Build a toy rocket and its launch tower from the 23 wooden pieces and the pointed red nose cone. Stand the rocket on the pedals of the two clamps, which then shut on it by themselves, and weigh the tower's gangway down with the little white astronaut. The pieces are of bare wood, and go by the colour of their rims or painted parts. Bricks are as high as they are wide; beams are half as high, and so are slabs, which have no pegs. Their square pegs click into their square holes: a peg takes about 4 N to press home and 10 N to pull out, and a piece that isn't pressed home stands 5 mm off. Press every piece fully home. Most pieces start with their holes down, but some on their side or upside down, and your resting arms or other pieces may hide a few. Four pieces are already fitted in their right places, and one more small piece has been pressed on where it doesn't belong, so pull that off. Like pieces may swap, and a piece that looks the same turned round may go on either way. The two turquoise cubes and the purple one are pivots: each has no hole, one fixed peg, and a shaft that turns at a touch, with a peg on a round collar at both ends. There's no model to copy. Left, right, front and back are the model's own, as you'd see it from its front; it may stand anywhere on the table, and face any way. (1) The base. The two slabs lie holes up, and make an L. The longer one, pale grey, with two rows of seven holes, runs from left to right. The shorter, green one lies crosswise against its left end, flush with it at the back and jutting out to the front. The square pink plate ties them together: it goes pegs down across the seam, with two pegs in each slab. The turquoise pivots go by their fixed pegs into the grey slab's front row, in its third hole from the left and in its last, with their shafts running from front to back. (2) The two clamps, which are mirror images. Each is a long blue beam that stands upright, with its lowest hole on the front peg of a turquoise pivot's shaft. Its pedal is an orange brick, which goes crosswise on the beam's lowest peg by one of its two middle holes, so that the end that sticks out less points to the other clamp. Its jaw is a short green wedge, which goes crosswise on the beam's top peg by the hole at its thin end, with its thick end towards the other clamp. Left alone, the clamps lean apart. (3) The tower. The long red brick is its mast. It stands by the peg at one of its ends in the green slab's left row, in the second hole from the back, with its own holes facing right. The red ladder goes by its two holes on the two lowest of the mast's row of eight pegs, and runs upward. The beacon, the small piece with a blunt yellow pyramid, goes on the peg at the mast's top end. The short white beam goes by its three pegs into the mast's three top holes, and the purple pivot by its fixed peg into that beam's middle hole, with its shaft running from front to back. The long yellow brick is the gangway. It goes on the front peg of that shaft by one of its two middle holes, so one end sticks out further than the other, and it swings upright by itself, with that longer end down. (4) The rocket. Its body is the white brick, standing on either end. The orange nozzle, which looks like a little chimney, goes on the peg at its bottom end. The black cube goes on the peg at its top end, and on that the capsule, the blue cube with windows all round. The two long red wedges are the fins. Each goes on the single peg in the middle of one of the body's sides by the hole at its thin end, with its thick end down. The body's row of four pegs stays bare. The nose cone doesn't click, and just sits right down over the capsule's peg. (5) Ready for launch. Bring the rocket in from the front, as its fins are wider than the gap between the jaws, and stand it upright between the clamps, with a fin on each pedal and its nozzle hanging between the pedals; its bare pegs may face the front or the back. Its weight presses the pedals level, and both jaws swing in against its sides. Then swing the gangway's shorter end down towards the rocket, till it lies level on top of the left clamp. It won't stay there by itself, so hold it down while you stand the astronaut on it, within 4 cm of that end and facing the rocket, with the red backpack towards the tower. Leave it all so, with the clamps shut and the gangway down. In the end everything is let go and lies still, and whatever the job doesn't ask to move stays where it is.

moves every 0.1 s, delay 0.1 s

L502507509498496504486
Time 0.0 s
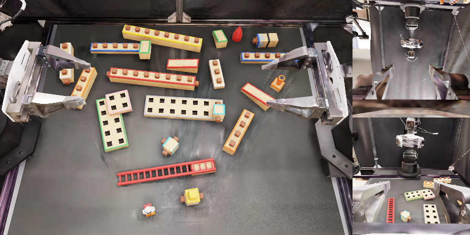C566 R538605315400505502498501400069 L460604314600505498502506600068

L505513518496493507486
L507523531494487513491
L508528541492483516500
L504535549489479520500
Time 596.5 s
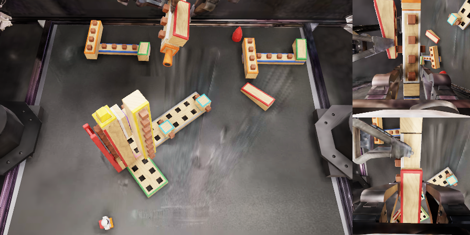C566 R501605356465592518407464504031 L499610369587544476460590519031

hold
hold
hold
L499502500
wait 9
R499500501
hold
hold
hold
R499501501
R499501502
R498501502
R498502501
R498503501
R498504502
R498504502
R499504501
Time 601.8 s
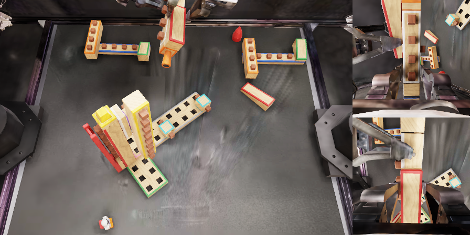C566 R499609357464591518407462504031 L499611369586545476459589520031

R500518501499501495490 L509474492499501494490
R500519501499501495490 L510471490499501493490
R500500500500500500490 L500500500500500500490
R500500500 L500500500
L501498499
R500502500 L501498499
L500498500
R501500500
L500499500
L500500500
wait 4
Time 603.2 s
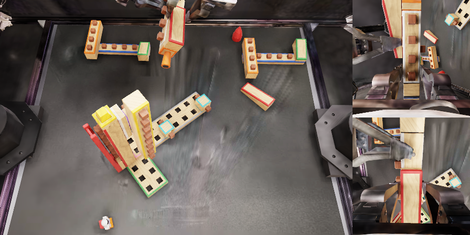C566 R498609357464592518407463504031 L499611369586545476459589520031

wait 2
R500498501501500501490 L499503501500500501490
R501495500 L498506502
R501494500 L497508503500499502490
R501491500 L497510503
R502490499501500502490 L496512504
R502487499501500503490 L495514505500500504490
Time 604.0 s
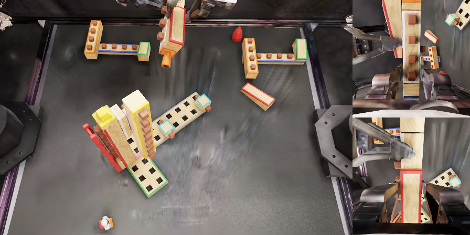C566 R499609356464592518407463504031 L499611369586544476460589520031

R502488500501500503490 L495514505500499504490
R501488500502500503490 L496513505500499504490
R502489500502500502490 L495514506500499504490
R502488500502500503490 L495514505500499504490
R502488500502500503490 L495513505500499504490
R502488500502500503490 L495514505500499504490
R502488500 L496512504501500503490
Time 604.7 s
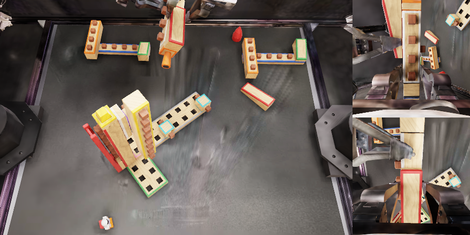C566 R498609356464592517407463504031 L499612369586544476459589519031

R500500500500500500490 L500500500500500500490
R500500500
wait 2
R500499500500500500524
R500500500500500500524
R500499500500500500519
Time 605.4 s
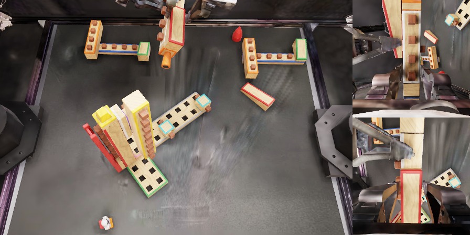C566 R499609357464592518407463504042 L498612369586545476459589520031

hold
hold
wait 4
R504491499
R510481497501498500500
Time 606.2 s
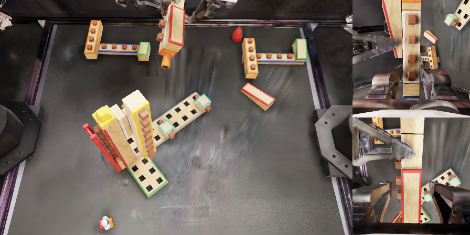C566 R499608357464592518407463504053 L498612369586545476459589519031

R524478498505489497500
R534477500508481496500
R543492504511473493500
R548506507513469490500
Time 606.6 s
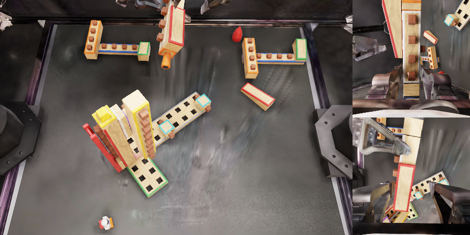C566 R507601356464591518407466484053 L498612369586545476459589519031

R548516506514466489500
R547520504514466489500
R540524502513466489500
R533528502513466489500
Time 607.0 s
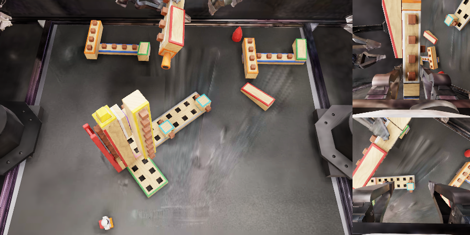C566 R525604359467592520425487435053 L498612369586545476459589519031

R525531502512465489500 L500501501494497501490
R521532503512465489500 L499501501488494503490
R519533503512465489500 L498502503480490505490
R519533502511465489500 L497504503475487507490
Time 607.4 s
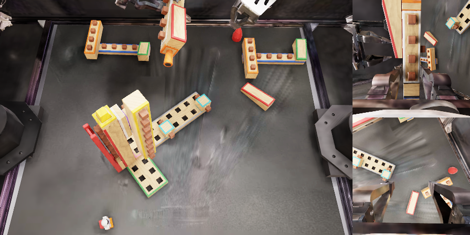C566 R532612360469593520457505410053 L498613369586545476456589508031

R519533500511465489500 L497505503470484508490
R520533500511465489500 L497506503467483509490
R520534499510465488500 L496507503465482509490
R521534499510465488500 L496507504464482509490
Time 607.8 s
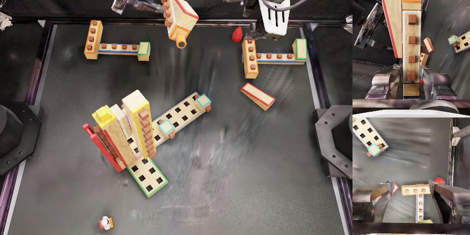C566 R538621361471593521505523403053 L498614371586545476449579465031

R522535498509465488500 L496506503464482509490
R522535497509465488500 L497507503464482509490
R523535496509465488500 L497507502464482510490
R524535494509465488500 L496507502464482510490
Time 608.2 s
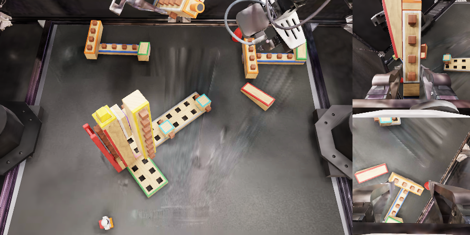C566 R545630361473594521552533421053 L496616372586545476455546423031

R525535493508465488500 L496507503464482509490
R525536492508465488500 L496507503464481509490
R526536492507465488500 L496507502464482510490
R526536491507465488500 L496508502463482510490
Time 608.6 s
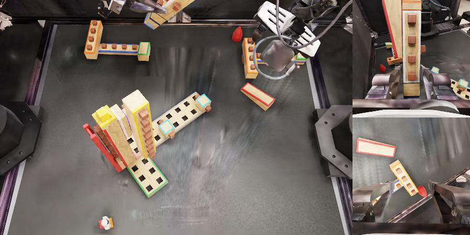C566 R554640359475594522589531466053 L495618374586545476476495403031

R522538490506465487500 L495507502464482510490
R517539489506465487500 L496506502464481509490
R508543488506464487500 L496506503465482509490
R501547487506463487500 L496506502467483508490
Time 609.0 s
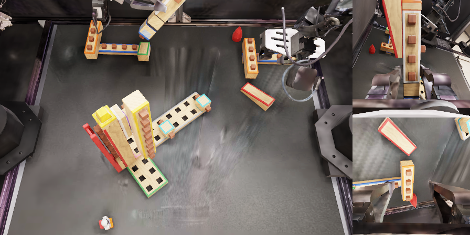C566 R558648358477595522597522508053 L494620375586545476498456410031

R498548484505465487500 L496506501471486507490
R498546483504467487500 L497505500474488506490
R500540483503471488500 L498505500480491505490
R503537484502475489500 L498504499484493504490
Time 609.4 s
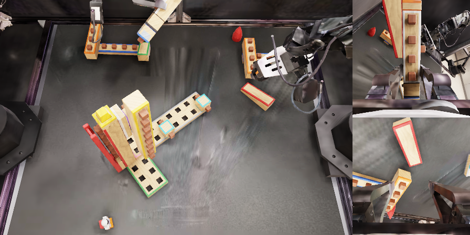C566 R556659355478595522586508550053 L493621376586545476517430431031

R505531485500481491500 L499503498490496503490
R506527486499485492500 L499501498495498501490
R507521488499491494500 L499502498
R508517490498496495500 L499502498
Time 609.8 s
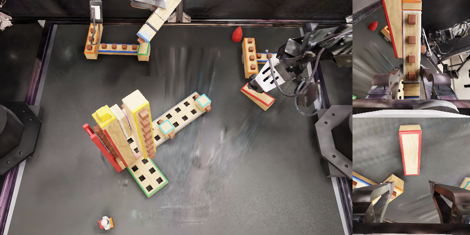C566 R554665353479595521573502568053 L493622377586545476522424439031

R509515491497498495500
R509514491497499495500
R509514492497500495500
R509514492497500495500
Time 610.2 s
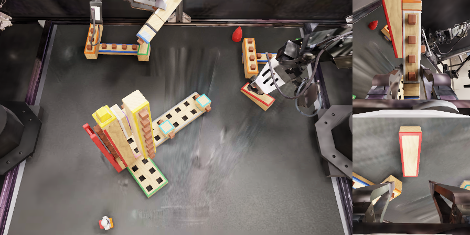C566 R554666352479596520572501570053 L493622376586545476523424439031

R507510493498500496500
R504506495
R503503498
hold
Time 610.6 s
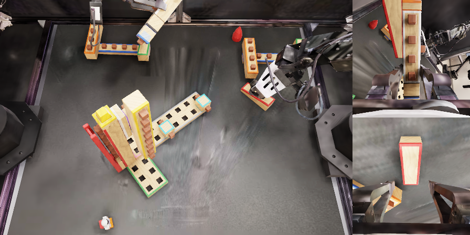C566 R556669351482597519572500570053 L493622376586545476523423440031

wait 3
R498507502
R498515502
R498516503
R498514504
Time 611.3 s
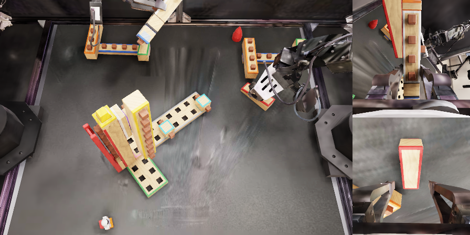C566 R556672351483597518571499570053 L493622376586545475523423440031

R498511504
R499509503
R500508503
R499508504
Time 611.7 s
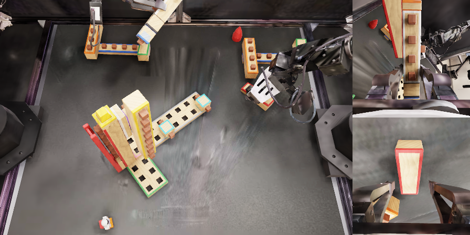C566 R555676351483597518571499571053 L493622376586545475523423440031

R499508505
R500507505
R500503504
R501501503
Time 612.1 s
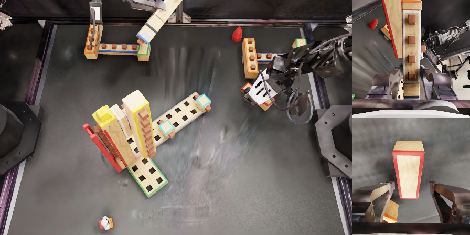C566 R554679351483597518571499571053 L493622376586545475523423440031

R502500503
R501500503
R501500503
R501500502
R501500503
R502500502
R502500502
hold
R501500500500500500460
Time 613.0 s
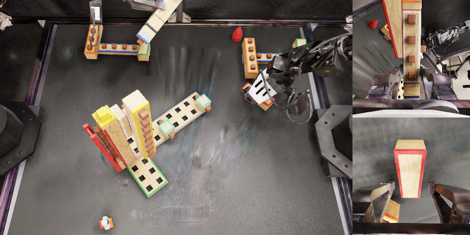C566 R554679352483597518571500570053 L493622376586545476523423440031

R500499500500500500460
R500500500500500500461
R500499500500500500470
R500500499500500500470
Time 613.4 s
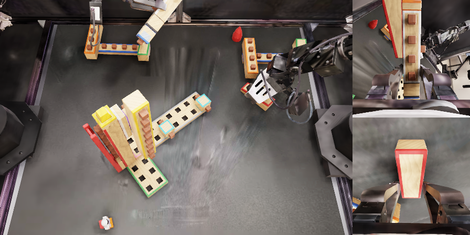C566 R554679352482597518572500570031 L493622376586545476523423440031

R499499500500500500470
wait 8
R499488500
R499475501
R496454502501501502490
R494440503501503503490
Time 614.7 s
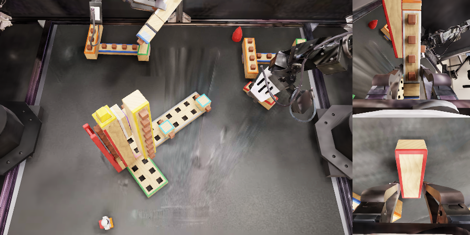C566 R556675352485597518572499569031 L493622376586545476523423440031

R486446506498517507490
R479457509496529510490
R475469512495537512490
R473474512495538513490
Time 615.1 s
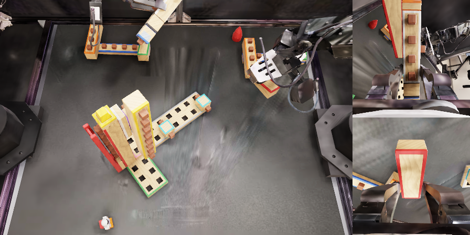C566 R553659354483597519587506548031 L493622376586545476523423440031

R473477512495538513490
R473478511495538513490
R473479510494537513490
R473478510494537514490
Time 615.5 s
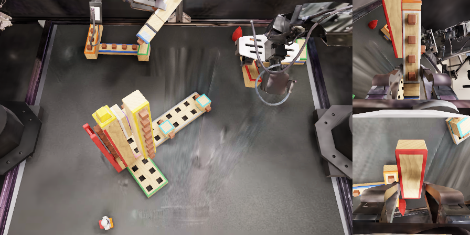C566 R545652359480596522598521498031 L493622376586545476523423440031

R473478509493537514490
R473477509493537514490
R474477508493537515490
R473476508493537515490
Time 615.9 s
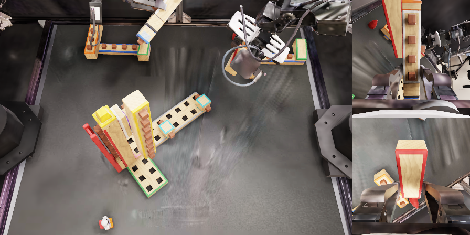C566 R539646363478594525580532449031 L493622376586545476523423440031

R473476508493536516490
R473476508492536516490
R474474508492536517490
R474474507492536517490
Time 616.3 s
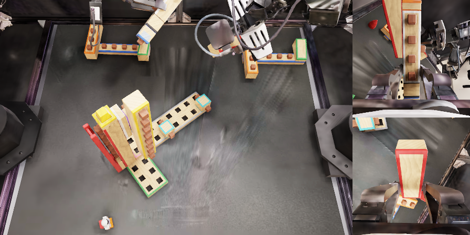C566 R532639366475593528539536415031 L493622376586545476523423440031

R475474506492536517490
R475474506491536517490
R475473506491535518490
R476473506491535518490
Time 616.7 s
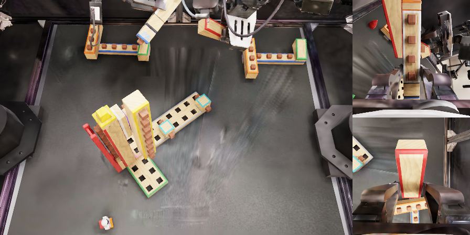C566 R526633368473591530488528405031 L493622376586545476523423440031

R476472506491535519490
R476472505491535519490
R476472505491535519490
R476470505491534519490
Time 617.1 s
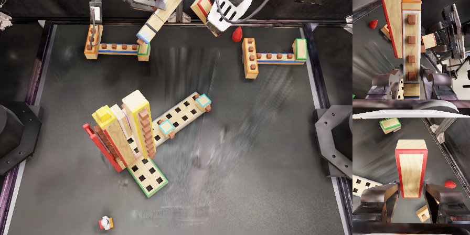C566 R520626371470590533440509420031 L493622376586545476523423440031

R477470504490534520490
R479470505490534520490
R479470504490533520490
R479470503490533520490
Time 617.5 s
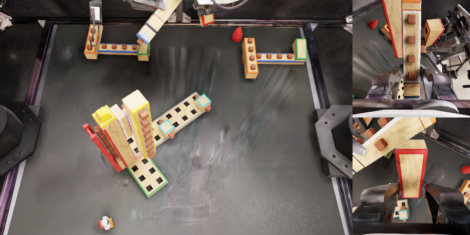C566 R515619373467588535411484457031 L493622376586545476523423440031

R480470502490533521490
R481471503490533521490
R481470502490530520490
R483471503491528519490
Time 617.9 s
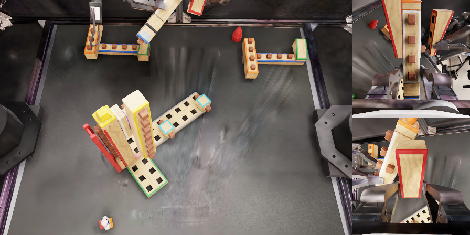C566 R510613374465585538408460504031 L493622376586545476523423440031

R484479506492523516490
R483487509494519514490
R485497512497511510490
R487503515500504506490
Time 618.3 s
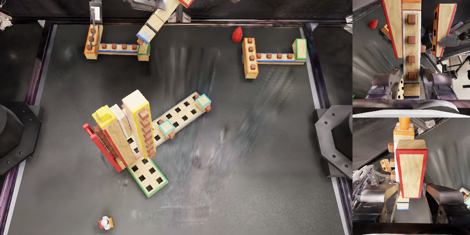C566 R505610376463584539422449536031 L493622376586545476523423440031

R491499512502501504490
R495494509502501503490
R496489504503500503490
R496488504503500504490
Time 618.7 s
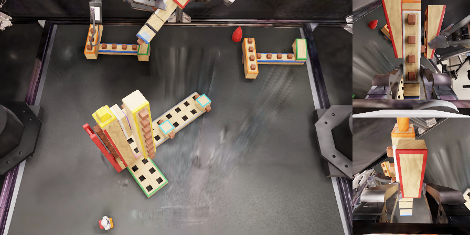C566 R503613379463584539424448538031 L493622376586545476523423440031

R497488503503499503490
R497490503502499503490
R498489502502499503490
R499492502
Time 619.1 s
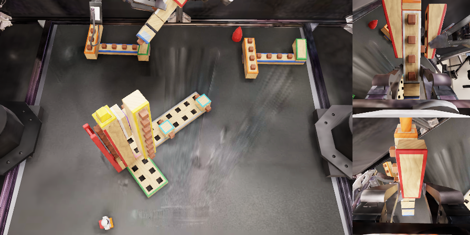C566 R503612379461583540424447538031 L493622376586545476523423440031

R499493501
R501494501
R500495500
R501496500
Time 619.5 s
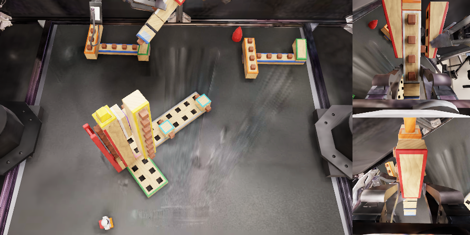C566 R502611379460582540425446537031 L493622376586545476523423440031

R501496500
hold
hold
hold
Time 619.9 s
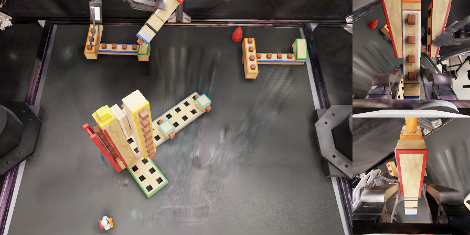C566 R502610380460582541425445537031 L493622376586545476523423440031

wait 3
R499502498
R499503497
R499503498
R499503498
R499505500
R500506501
R500506500
